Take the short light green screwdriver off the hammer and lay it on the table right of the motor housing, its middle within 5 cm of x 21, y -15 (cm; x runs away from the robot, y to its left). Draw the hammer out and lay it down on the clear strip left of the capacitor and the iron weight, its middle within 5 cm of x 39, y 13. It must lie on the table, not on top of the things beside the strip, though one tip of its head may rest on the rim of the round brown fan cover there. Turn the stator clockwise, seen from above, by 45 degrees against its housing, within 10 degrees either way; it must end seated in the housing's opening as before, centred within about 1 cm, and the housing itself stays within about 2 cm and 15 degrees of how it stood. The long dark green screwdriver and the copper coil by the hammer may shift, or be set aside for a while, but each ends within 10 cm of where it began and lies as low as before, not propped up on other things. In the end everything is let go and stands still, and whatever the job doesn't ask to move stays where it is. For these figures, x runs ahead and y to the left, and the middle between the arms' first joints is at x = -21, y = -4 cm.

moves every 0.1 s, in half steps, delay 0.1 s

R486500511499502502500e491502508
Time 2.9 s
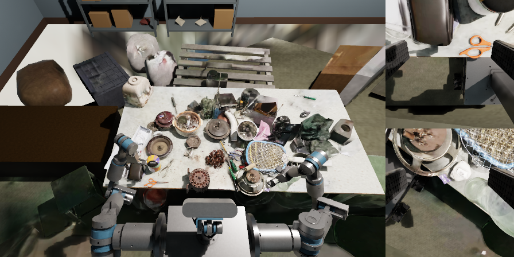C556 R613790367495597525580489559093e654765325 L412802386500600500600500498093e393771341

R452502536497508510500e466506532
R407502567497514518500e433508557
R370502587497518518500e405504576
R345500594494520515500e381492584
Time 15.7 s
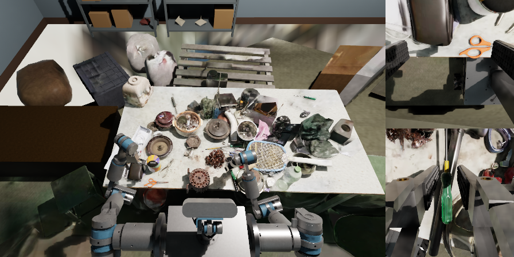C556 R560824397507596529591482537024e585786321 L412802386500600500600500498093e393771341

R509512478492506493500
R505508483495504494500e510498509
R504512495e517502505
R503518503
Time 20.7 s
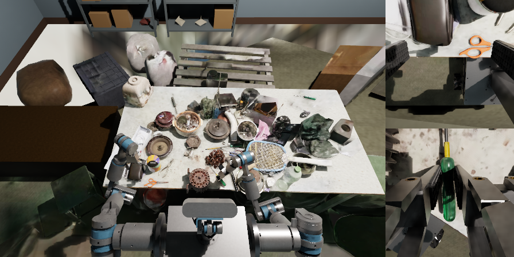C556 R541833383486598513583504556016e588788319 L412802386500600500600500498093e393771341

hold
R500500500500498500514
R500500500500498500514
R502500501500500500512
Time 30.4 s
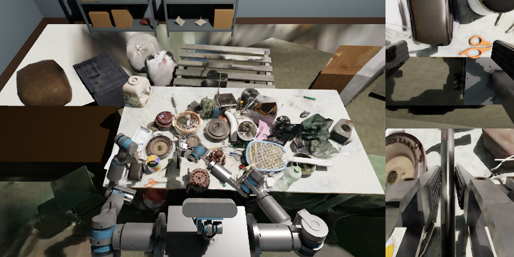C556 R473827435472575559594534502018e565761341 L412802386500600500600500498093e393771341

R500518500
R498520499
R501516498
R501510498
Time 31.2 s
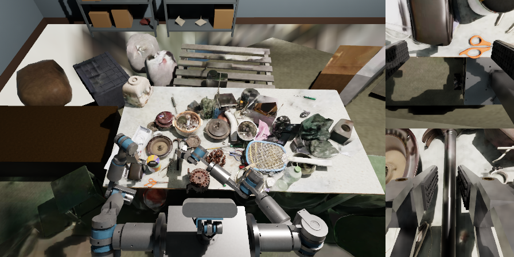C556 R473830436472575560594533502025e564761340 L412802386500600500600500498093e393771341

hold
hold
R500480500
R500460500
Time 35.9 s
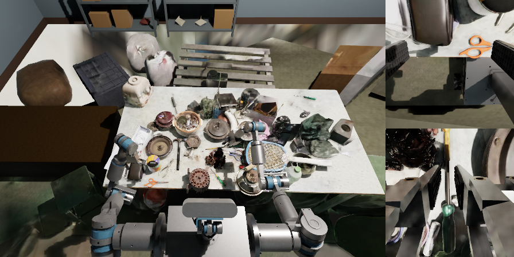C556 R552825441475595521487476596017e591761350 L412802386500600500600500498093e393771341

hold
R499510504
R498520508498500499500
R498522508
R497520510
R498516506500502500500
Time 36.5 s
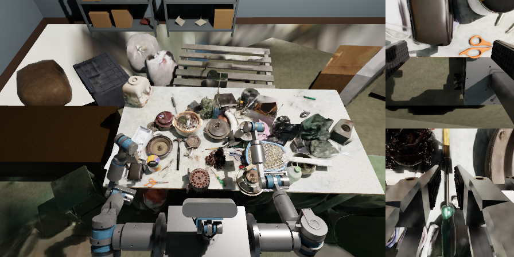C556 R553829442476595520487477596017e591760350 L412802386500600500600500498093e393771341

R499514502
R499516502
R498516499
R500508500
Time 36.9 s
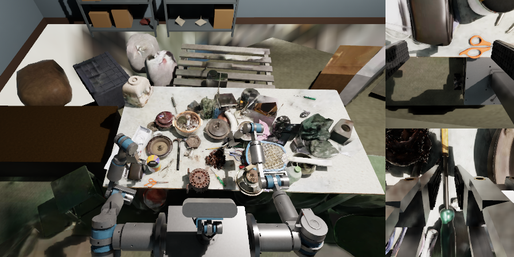C556 R552832443476595520488476596017e591760350 L412802386500600500600500498093e393771341

R500504500
R500506500
R500504500500500500483
R500502500500500500483
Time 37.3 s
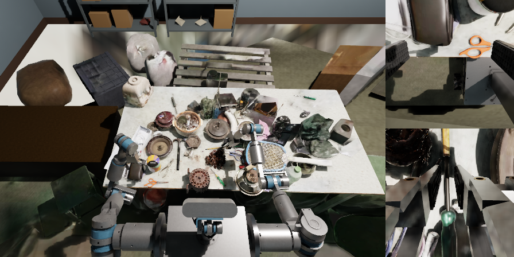C556 R552834443476595520488476596012e591761350 L412802386500600500600500498093e393771341

R500500500500500500493
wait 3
R498494499
R496484499
R492476498e482490503
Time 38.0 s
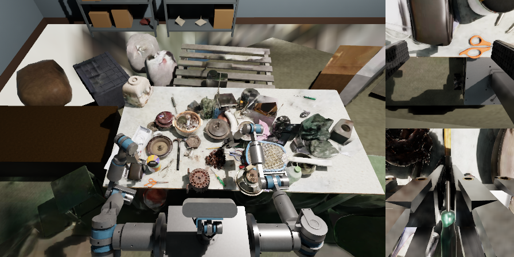C556 R552833443476595520488477596005e590761350 L412802386500600500600500498093e393771341

R487470500501500496496e476486503
R490480499
R498492501
R500500500
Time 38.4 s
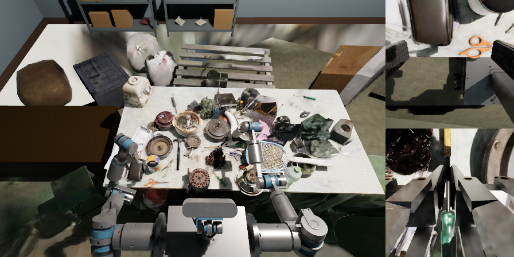C556 R550829443477595521488476596005e587759350 L412802386500600500600500498093e393771341

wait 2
R502498499498516499496
R502496499496532501496
R502498499496534499496
R501496498498532499496
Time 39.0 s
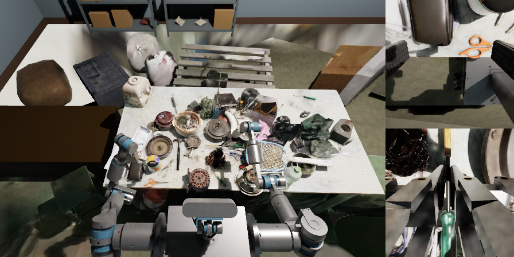C556 R551828443481596522504478598005e586760349 L412802386500600500600500498093e393771341

R501496496498532499496
R501498496496534499496
R504498495496534501496
R505496491494532500496
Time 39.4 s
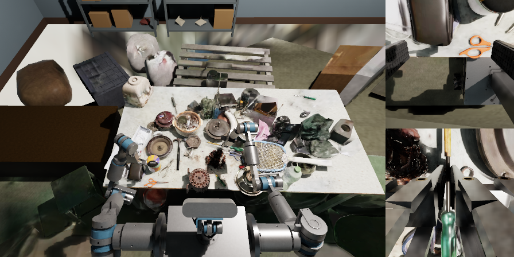C556 R552828442487596524529480594005e583760348 L412802386500600500600500498093e393771341

R507496490493532502496
R508496488493532504496
R509498484491532503496
R509498484491532503496
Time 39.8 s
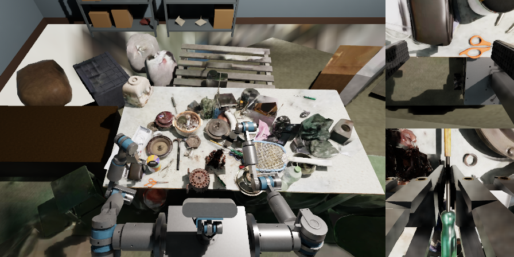C556 R554827440491597521552486584005e581759348 L412802386500600500600500498093e393771341

R509496484490530505496
R510498480492526506496
R510498480494524507496
R511500478492526506496
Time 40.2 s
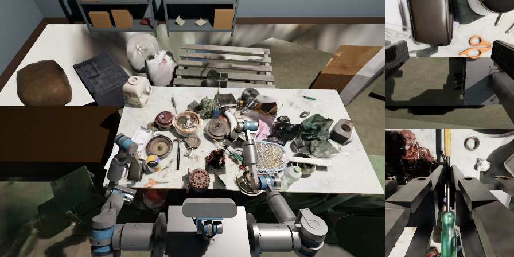C556 R555826436491598517570494571005e581759348 L412802386500600500600500498093e393771341

R511502478492526506496
R509502478494528507496
R506504479498532508496
R504506480500534508496e509536476
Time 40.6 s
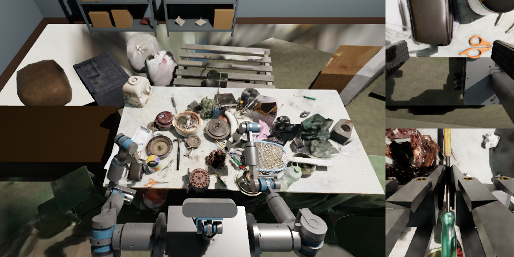C556 R557827429489598514585502553005e581763345 L412802386500600500600500498093e393771341

R501512484503530509496e513542470
R501516488507524510496
R502522492510520509496
R503524497512514510496
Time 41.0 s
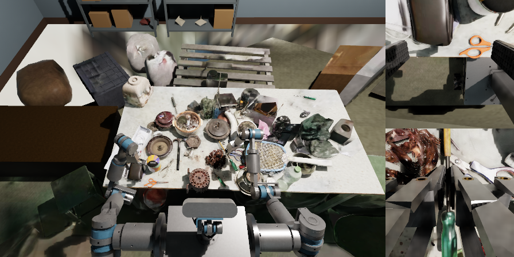C556 R557829427486597519592506538005e582770339 L412802386500600500600500498093e393771341

R501516498507506506496
R501506498
R499500502500500500514
R500500500500500500511
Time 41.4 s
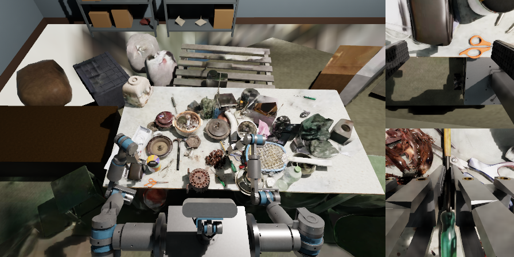C556 R558832427484596524594507534006e582775335 L412802386500600500600500498093e393771341

R500498500500500500508
hold
hold
hold
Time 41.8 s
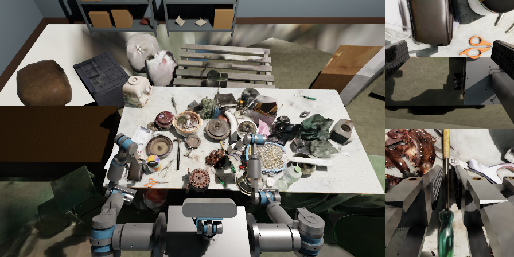C556 R558831427484596524594507534014e582774335 L412802386500600500600500498093e393771341

R500486500
R500470500
R509438492500500500516e516492517
R518416480500500500516e523488521
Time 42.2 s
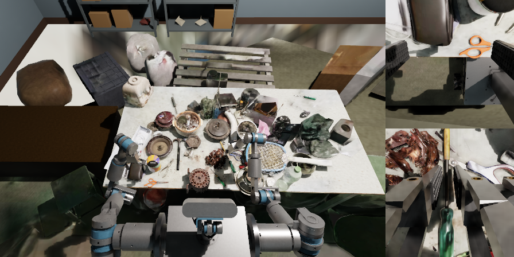C556 R558826427484596524594508533017e582773336 L412802386500600500600500498093e393771341

R531408474502500501526
R534406468502500501517
R520450481501500498510
R505486497
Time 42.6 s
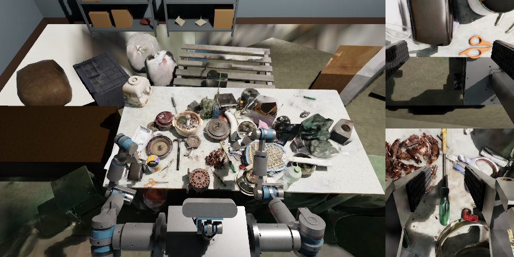C556 R564808422484595525594508533043e586771340 L412802386500600500600500498093e393771341

hold
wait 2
L512502501e505500504
L541504508499498498500e520498510
L583506514495496494500e540494520
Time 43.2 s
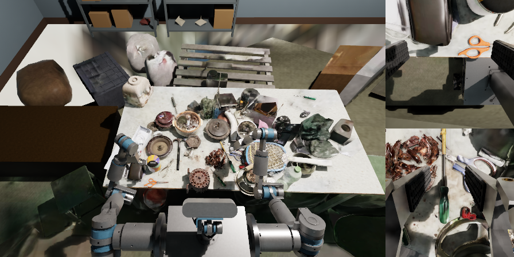C556 R564807422484595525594507533043e586770340 L414802386501600500600499499093e394770342

L619506514493496494500e558488530
L650504513495496494500e575484535
L669500506495494494500e586478534
L685494494495492496500e598468535
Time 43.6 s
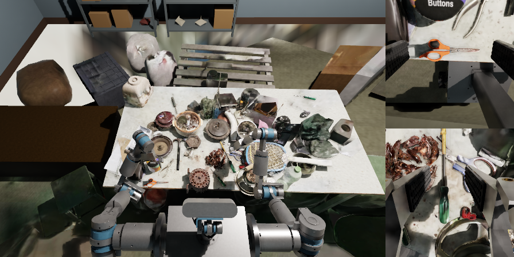C556 R564807421484595525594507533043e586770340 L441804389505600497600495505093e407767347

L688488484498492501500e603460532
L679484473499492502500e603456526
L666480466501492502500e599452519
L651480461505492506500e594450513
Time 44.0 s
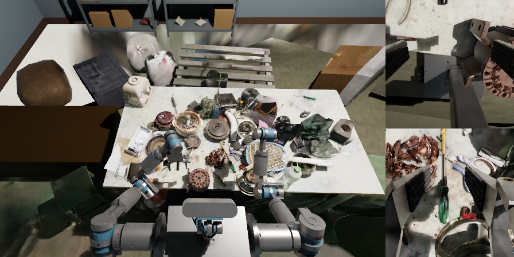C556 R564807421484595525594507533043e586770340 L480801385505600495599496513093e428760353

L624482461507492506500e582454505
L598484466507492504500e566460501
L570486475507494504500e550468500
L540492485e528480498
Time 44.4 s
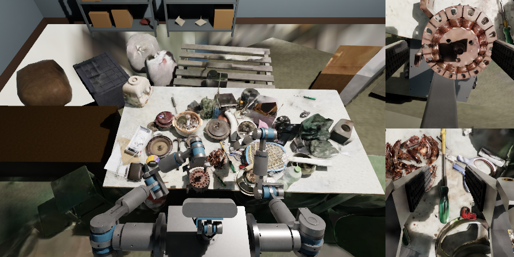C556 R564807421484595525594507533043e586770340 L505798377502600499598499520093e444751355

L516496494e511492499
hold
hold
hold
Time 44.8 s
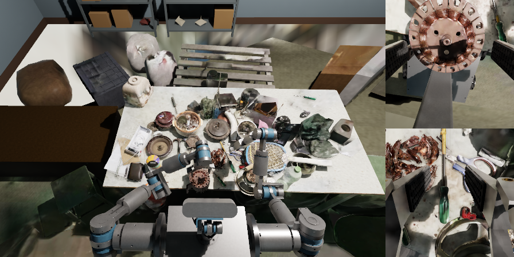C556 R564807421484595525594507533043e586770340 L509797375501600500598499519093e447749355

hold
L498506499500498500460
L498512499500498500460
L498512501500500500460
L496514501500500500468e478494512
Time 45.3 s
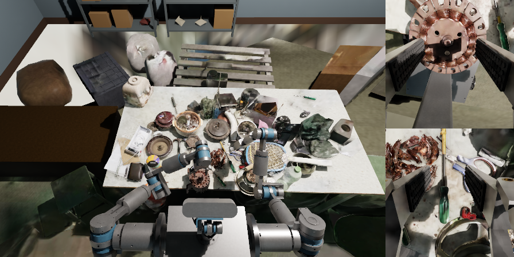C556 R564807421484595525594507533043e586770340 L509798375501600500598499520054e447749355

L496514499500500500484e475494514
L496514501500500500495
L498514501
L498514501
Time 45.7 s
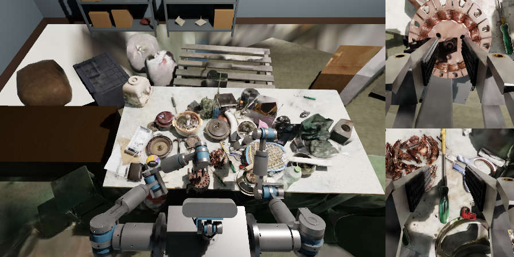C556 R564807421484595525594507533043e586770340 L508801376501600500598499521029e443749356

L498514499
L500514500
L500508500500500500470
L500502500500500500470
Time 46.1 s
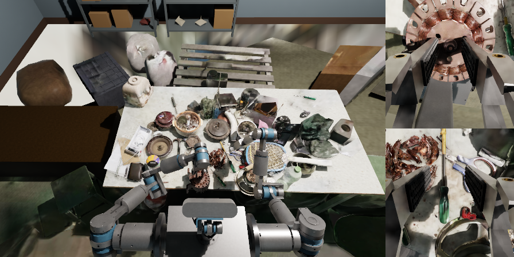C556 R564807421484595525594507533043e586770340 L507804376501600500598499521023e443750356

L500500500500500500483
L500500500500500500490
L500500500500500500490
L500500500500500500490
L500498500500506500490
L500494500500512500490
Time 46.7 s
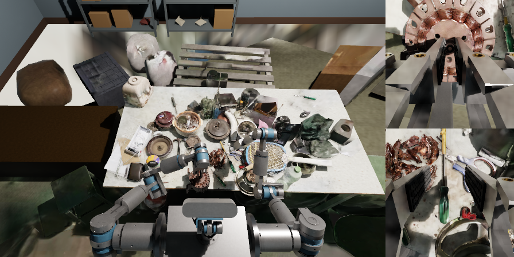C556 R564807421484595525594507533043e586770340 L508804376501600500598499520011e442750356

L502496501500524500490
L502500501500534500490
L500500500500536500490
L502498501500536500490
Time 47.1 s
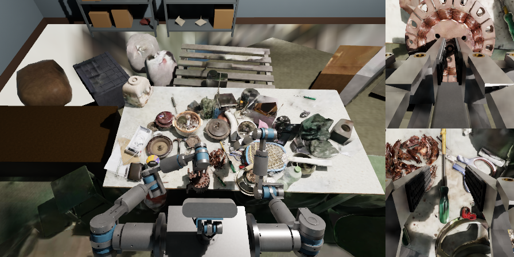C556 R564807421484595525594507533043e586770340 L507804376501600500600499500011e442749357

L502500501500536500490
L502500499500536500490
L500500500500536500490
L500500500501536498490
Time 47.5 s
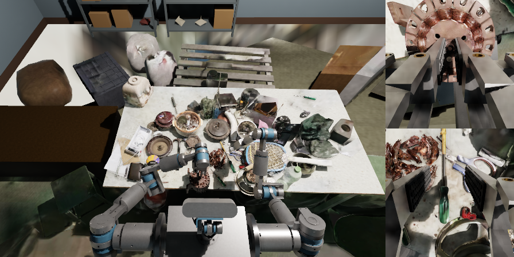C556 R564807421484595525594507533043e586770340 L508804375501600500596499472011e440747358

L502500501500538500490
L502498501500538500490e505502497
L500502500500524500490e506512493
L500504500500514500490
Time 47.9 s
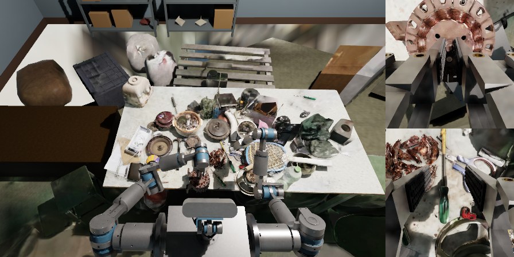C556 R564807421484595525594507533043e586770340 L508804376500600500585500447011e440746359

L501502498500508500490
hold
L502500501500500500520
L502500501500500500520
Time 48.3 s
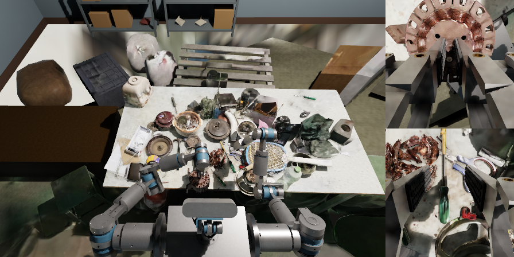C556 R564807421484595525594507533043e586770340 L508804376501600500582499443011e440746358

L500500500500500500517
hold
hold
hold
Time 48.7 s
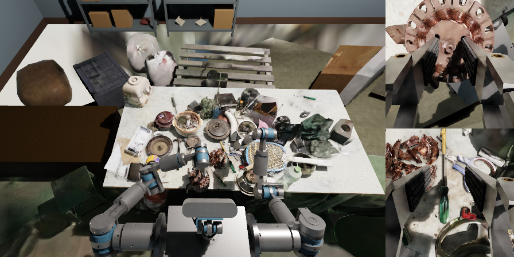C556 R564807421484595525594507533043e586770340 L508804376501600500582499443028e440746358

hold
L500486500500500500506
L500472500500500500506
L500440500500500500519
L500414500500500500517
L502444501502500501510
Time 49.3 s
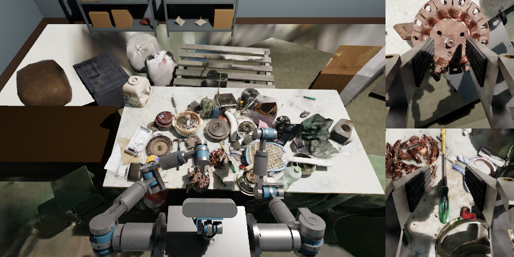C556 R564807421484595525594507533043e586770340 L508796375500600500582500443043e442743359

L502488501
L500500500
hold
hold
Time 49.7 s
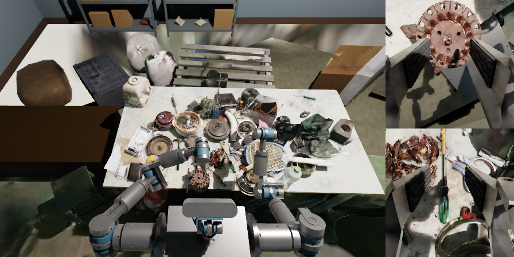C556 R564807421484595525594507533043e586770340 L508790375501600501582500443049e444739360

hold
hold
hold
hold
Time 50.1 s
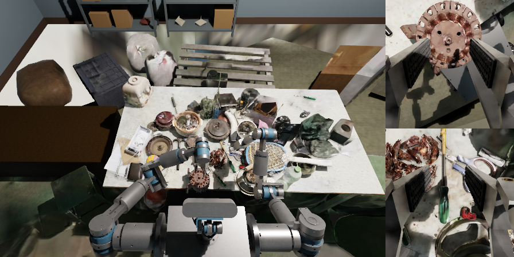C556 R564807421484595525594507533043e586770340 L508790375501600501582500443049e444739360

hold
hold
hold
hold
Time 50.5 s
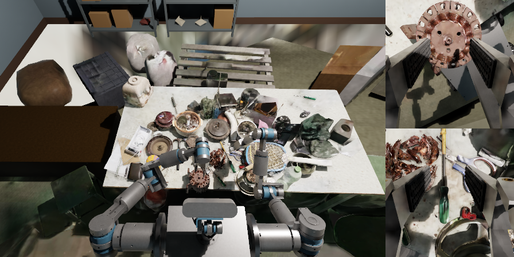C556 R564807421484595525594507533043e586770340 L508790375501600501582500443049e444739360

hold
hold
hold
hold
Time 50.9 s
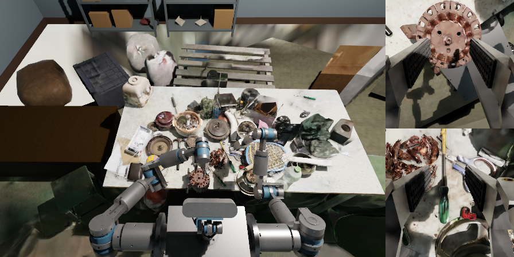C556 R564807421484595525594507533043e586770340 L508790375501600501582500443049e443739360

done
